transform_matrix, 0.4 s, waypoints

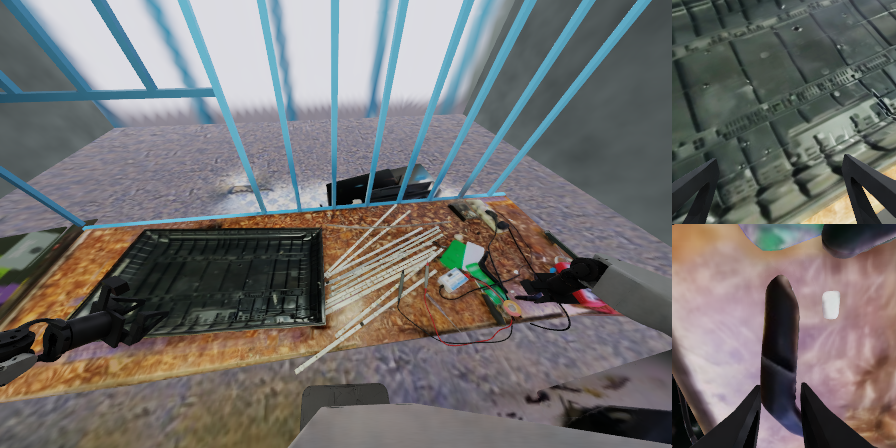R 389 -673 13, -1 0 -100, 100 -5 -1, 27. L 338 545 167, 59 -26 -77, -40 -92 1, 87. Base. Head 0 49. Camera 160 61 695, 66 -2 -75, -3 -100 1
right matrix: 0.054 0.998 -0.010 0.389 0.999 -0.054 -0.002 -0.673 -0.002 -0.010 -1.000 0.013; gripper: 0.027
left matrix: 0.702 -0.401 0.588 0.338 -0.303 -0.916 -0.262 0.545 0.644 0.005 -0.765 0.167; gripper: 0.087
base: 0.000 0.000 0.000
head: 0.000 0.853

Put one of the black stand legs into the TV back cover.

right matrix: 0.053 0.995 0.082 0.399 0.995 -0.046 -0.084 -0.676 -0.080 0.086 -0.993 0.069; gripper: 0.000
left gripper: 0.089
